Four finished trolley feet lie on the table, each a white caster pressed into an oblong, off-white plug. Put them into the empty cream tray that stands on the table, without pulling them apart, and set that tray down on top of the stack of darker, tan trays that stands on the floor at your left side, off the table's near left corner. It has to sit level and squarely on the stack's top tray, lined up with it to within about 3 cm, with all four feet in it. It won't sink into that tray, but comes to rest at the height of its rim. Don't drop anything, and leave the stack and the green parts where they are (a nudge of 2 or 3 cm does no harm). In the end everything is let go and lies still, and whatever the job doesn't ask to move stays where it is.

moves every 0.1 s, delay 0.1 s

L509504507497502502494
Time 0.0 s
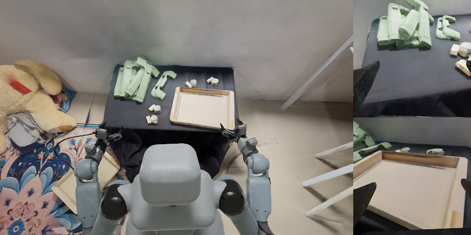C561 R575746382472526592596502529101e593754226 L413745377523526594597499476102e407757223

L518507514493505503494
L526507519492507504495e451485530
L527508521491507505500e432461531
L529513520490507506500
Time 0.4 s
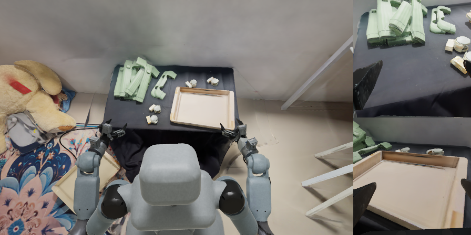C561 R575746382472526592596502529101e593754226 L420747383528536589595501470096e394753232

L527514520490507506500
L527513520490507505500e447445552
L525512520490507506500e456444557
L525513520490507506500
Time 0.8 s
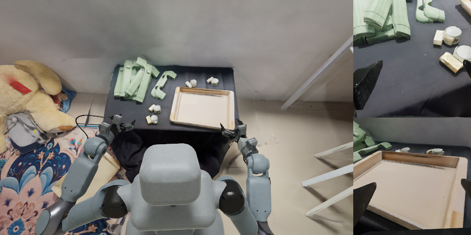C561 R575746382472526592596502529101e593754226 L432752392533551580592502460096e369732251

L524512521491507505500
L523511522491507506500e488461561
L523510523491506506500e493455563
L524511524489507507500e498448568
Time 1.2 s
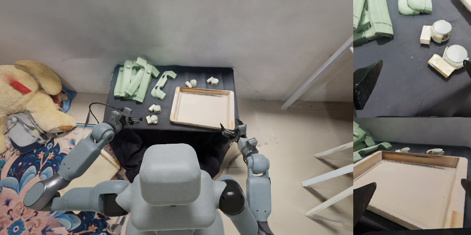C561 R575746382472526592596502529101e593754226 L443756399537562569587502451096e361716274

L524512526488507508500e504440572
L515509523491505508500e505448558
L512509523491505509500e509444557
L508508523492504508500e512447551
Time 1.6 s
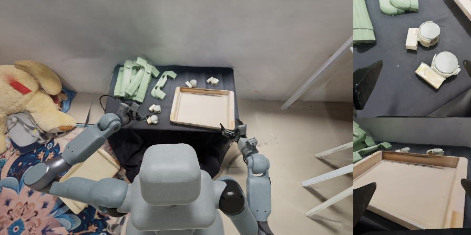C561 R575746382472526592596502529101e593754226 L453760404540570559583499444096e362705292

L506506521493503507500e514456541
L502503516496502505500
L503504509497502503500
L504504506497501502500
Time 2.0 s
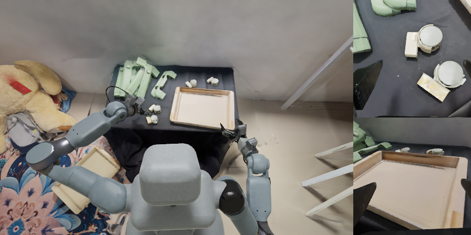C561 R575746382472526592596502529101e593754226 L456762411538577551580500440096e366691307

L505503505
L504503505498501501500
L504503504498502501500e508482511
L504502505498501502500e509480512
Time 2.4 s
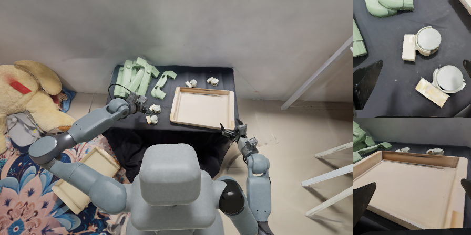C561 R575746382472526592596502529101e593754226 L459763413538579548579499439096e369687312

L501502504
L500501502
L499502500e502494501
Le501494501
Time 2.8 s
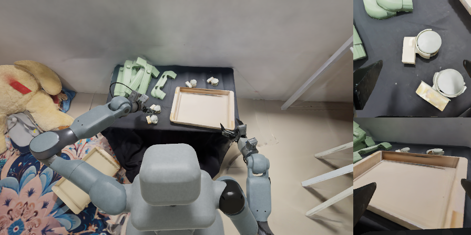C561 R575746382472526592596502529101e593754226 L460763414537580547579500438096e371683314

hold
hold
hold
hold
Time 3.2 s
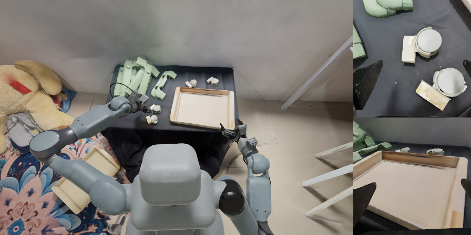C561 R575746382472526592596502529101e593754226 L460764414536581546579500438096e371682315

hold
hold
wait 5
L504509505500502500500
L509518510500503500500
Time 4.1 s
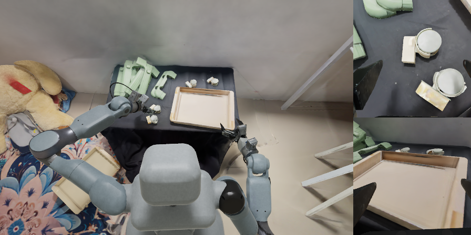C561 R575746382472526592596502529101e593754226 L461764415538580546578500437096e372682317

L509527513499503500500
L510529514499503500500e518494523
L508527514500502501500e519492522
L506524513
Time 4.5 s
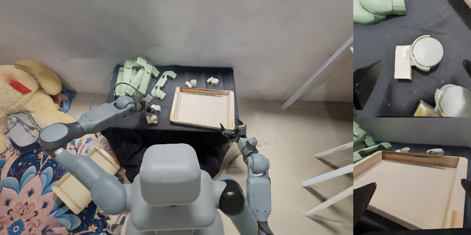C561 R575746382472526592596502529101e593754226 L466774419540580544575499434096e377682323

L506521512
L506520509
L501512506500500500460e509498509
L499505502500501500460e505495504
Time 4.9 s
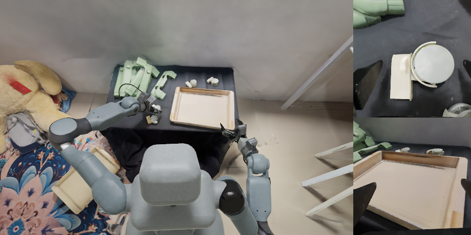C561 R575746382472526592596502529101e593754226 L469781423540580544575499433090e382682329

L497500501500500501468
L498500501500500501484
L499500500500500500484
L499500500500500500484
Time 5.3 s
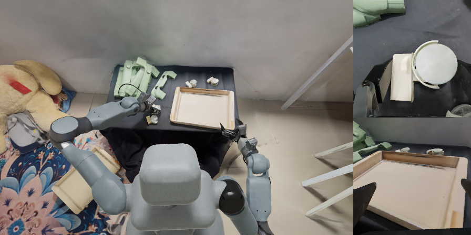C561 R575746382472526592596502529101e593754226 L469782424540581544574499433069e383681330

L499488499
L499476497
L501459496
L503450495
L504456497e499473489
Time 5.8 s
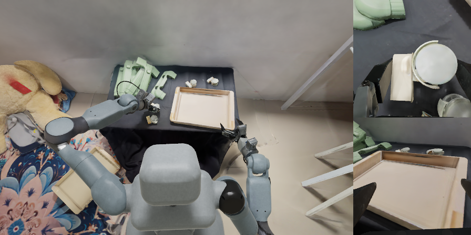C561 R575746382472526592596502529101e593754226 L468772421539581543575499433069e381677327

L503468498e503474493
L499487497
L500497499
L500501498
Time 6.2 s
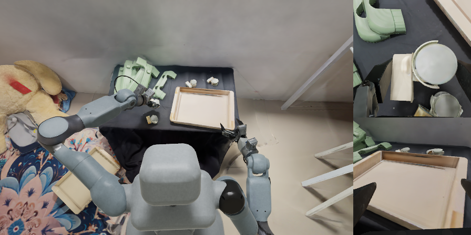C561 R575746382472526592596502529101e593754226 L469761421540580544574500433069e381669324

hold
hold
L513501499
L525501500500502500490
L536500500500504500490
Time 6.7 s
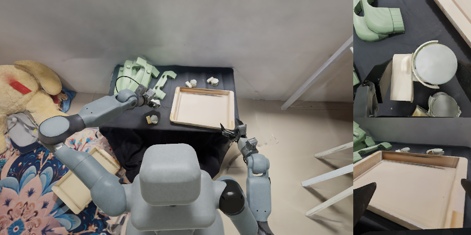C561 R575746382472526592596502529101e593754226 L471762421540581543574500433069e383668326

L536498502500503500490e525486518
L537499502501503500490e527484518
L532500502501503501490
L532502501500503500490
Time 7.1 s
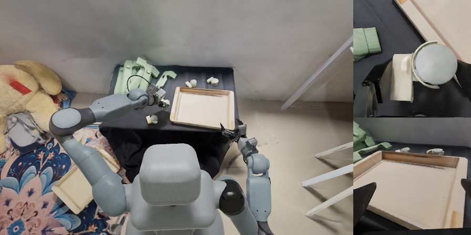C561 R575746382472526592596502529101e593754226 L488762421542581541571500429069e394664334

L535500502500503499490
L537499502500503499490e528493515
L537498502501503500490e530491514
L533500502
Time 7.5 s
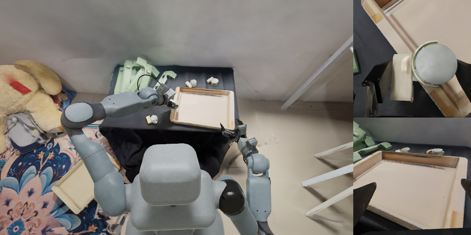C561 R575746382472526592596502529101e593754226 L501762421544581539568499426069e403663340

L533501502500502500490
L537500501500503499490
L537499502500503499490
L537499502500503499490e529499511
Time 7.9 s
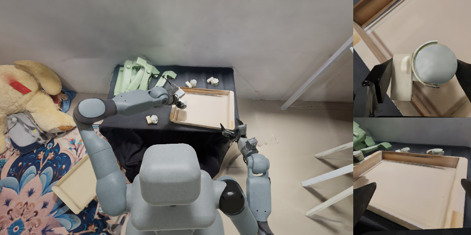C561 R575746382472526592596502529101e593754226 L515763421545581538565500424069e414663345

L537498502501503499490e529500510
L535500502501503500490
L535501502500503500490
L535505501500503500490
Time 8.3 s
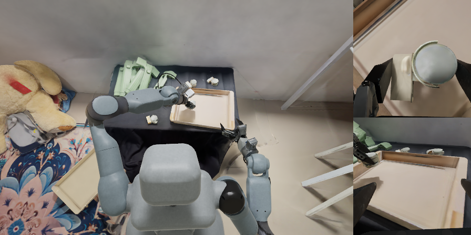C561 R575746382472526592596502529101e593754226 L529764421546581536561500421069e425664349

L532509502500503499490
L519507501
L511511502e505515506
L509515502e504518506
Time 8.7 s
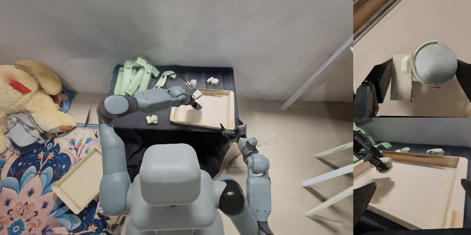C561 R575746382472526592596502529101e593754226 L539767422548581534559500419069e433668352

L510518498
L508510500
L504508501
L502508501
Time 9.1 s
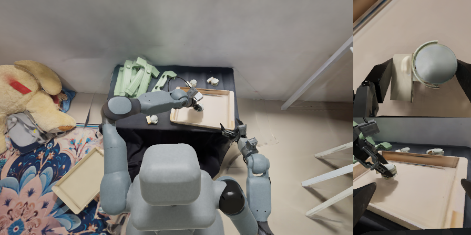C561 R575746382472526592596502529101e593754226 L542773421548581534559499419069e435673354

L501509501
L500508501e498512502
L500508501e497512502
L502506500
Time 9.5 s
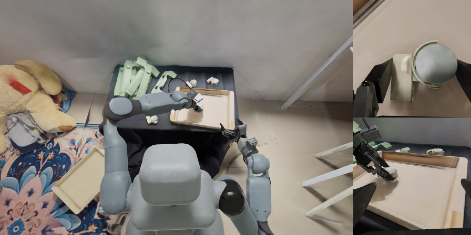C561 R575746382472526592596502529101e593754226 L542777422548581534559500419069e435676355

L502503501
L502501501501500500519
L502501501501500500519
L502501500500500500515
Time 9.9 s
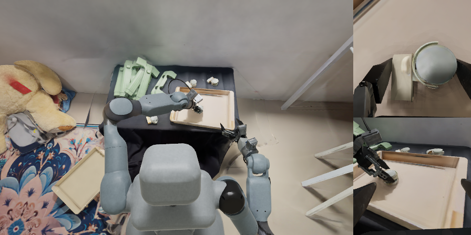C561 R575746382472526592596502529101e593754226 L542779422548581534559500419077e435677355

L501501499500500500505
hold
hold
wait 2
R495502510498502500474 L501487500
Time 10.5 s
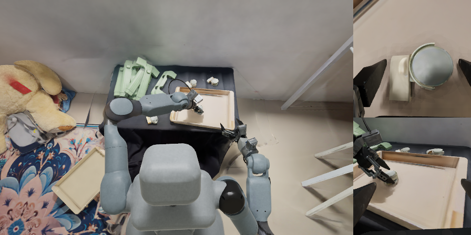C561 R575746382472526592596502529101e594755228 L542779422548581535559500419087e434676355

R490504520495505500474 L501474500
R483502526495505501482e524506534 L495464500
R481501527495504501500e543488536 L488464498
R486503516496502499500 L490477498
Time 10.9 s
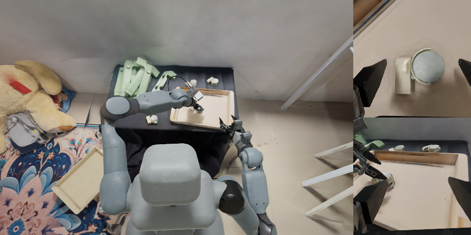C561 R572747391479532592598505521076e599756237 L540770421547581534559500419087e432672354

R487503517496503499500 L486487495499502500489
R485505525494505501500e539482546 L476493491498504502489
R482505529494505499500e539481558 L467495494500503503492
R484506529494505499500 L468499492499503502500
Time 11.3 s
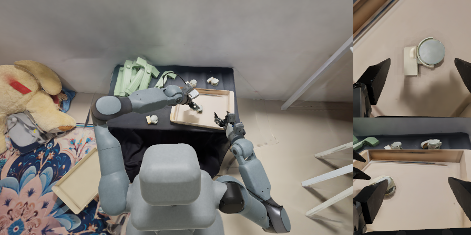C561 R567749400485539591599507513076e613751253 L532764419548582532556500417078e425667351

R482505529494505500500 L468501490499503502500
R483504530493506500500e509493565 L467499492499502502500e484483488
R483503530494506500500e503493564 L469499491499503502500e487480487
R485502531495506499500 L467499493499503503500
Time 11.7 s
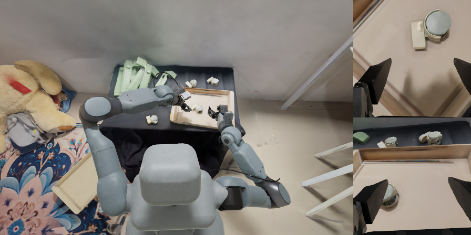C561 R560752411493549587600508503076e618749279 L520763415547583529553499415077e416663346

R483505530494505500500 L466500492499502503500
R483505531493506501500e483498556 L467500492499502502500
R485504531493507500500e481496554 L468500491499503502500e489483486
R485503532494506500500 L468500492499502502500e492481485
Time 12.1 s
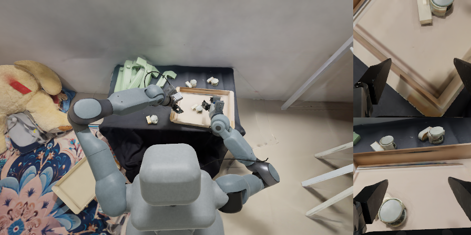C561 R554755423501557582599508493076e611750302 L507763412546585525549499413077e409658341

R484505531494506500500 L466499493500502503500
R486506530493507500500 L466500492499502503500
R485506530493506501500e480483543 L468500491499503502500
R486506531493506501500e484475541 L468499492499503502500
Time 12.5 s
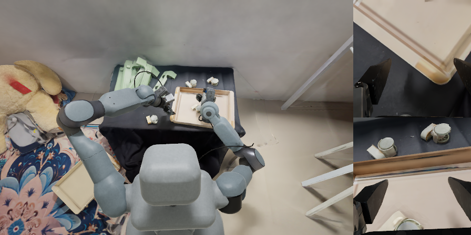C561 R547757435508565576598508483076e598750321 L495763408544587523545500411077e404653335

R489505531494507499500 L467499492499502502500e492487485
R485506530493507500500 L468499493499502502500e493486485
R486507529493507500500e474476535 L466500493499502503500
R488506530493507500500e477470534 L467499493499502502500
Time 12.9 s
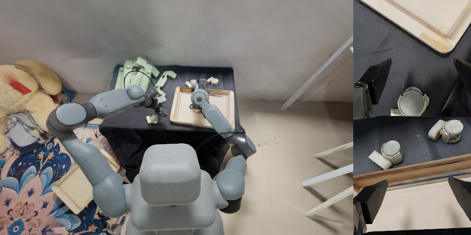C561 R539759448514573567596506473076e585742337 L480762404543588519541500409077e399649329

R490505531493507499500 L468499492499502502500
R488506529493507500500 L469499492499502502500
R494505517496505500500e486476518 L481499495
R497504514496505500500e493474515 L484499497
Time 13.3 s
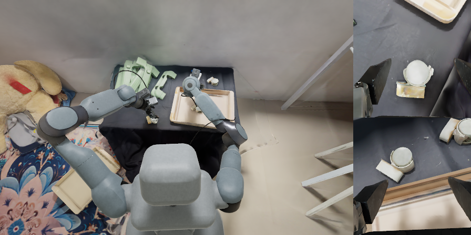C561 R534761458519578560594504465076e576733348 L470762401541589517539500408077e395648324

R498503517496504499500 L483500495500502501500e498494492
R493502516497504500500 L481500496e499493493
R496504512497503500500 L485500497
R497503510498503500500e494476510 L488500497499501501500
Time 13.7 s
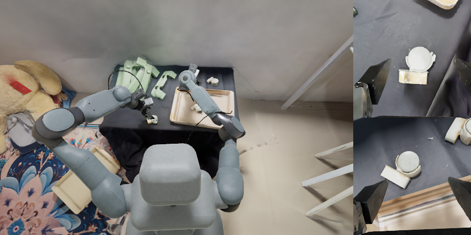C561 R532762464522580555592502460076e570725353 L464761400541590516537500407077e393646321

R498502508498502499500e498473509 L490500497
R503498509499502498500 L491499500
R500500507 L491500499
R497502506498502500500 L491500499
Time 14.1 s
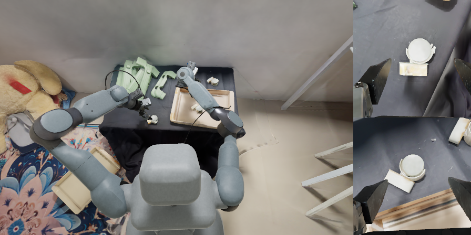C561 R531763467524582553591501458076e567717356 L461761399541590515536499407077e392646320

R497502506e492479507 L492500498500501501500
R498501505e499477506 L494500499
R506497504 L496500500
R505499501 L497500500
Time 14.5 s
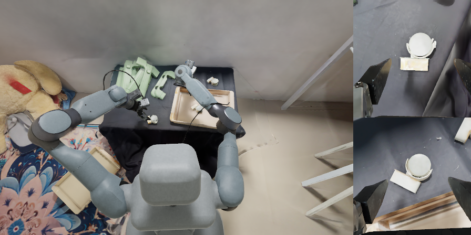C561 R529763469524583551590500457076e565712358 L459761398540590515535500406077e392646319

L498500500
hold
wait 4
R502509506500502500500
R505519512
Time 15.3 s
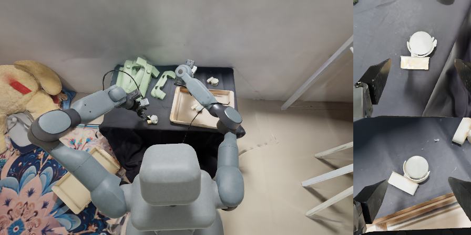C561 R530764469525582551590500456076e565711358 L458761398540590515535500406077e391646319

R507527514499503500500
R510530514499503500500e482496503
R509529513499503500500e482495503
R513524514500503498500
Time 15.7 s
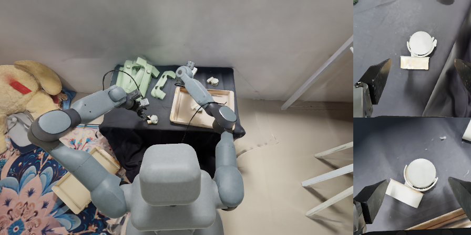C561 R531774475525583550588501453076e559711359 L458761398540590515535500406077e391646319

R509520512
R508519510
R506512505499500500460
R504505500499500500460
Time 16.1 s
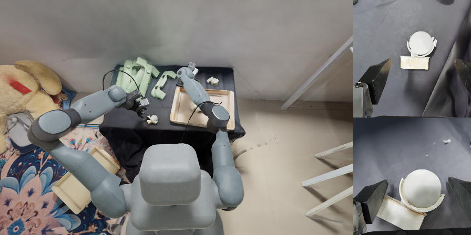C561 R535782480527582550588500452065e552711359 L458761398540590515535500406077e391646319

R501501499499500500468
R499501499500500500485
R499501500500500500485
R498502500500500500485
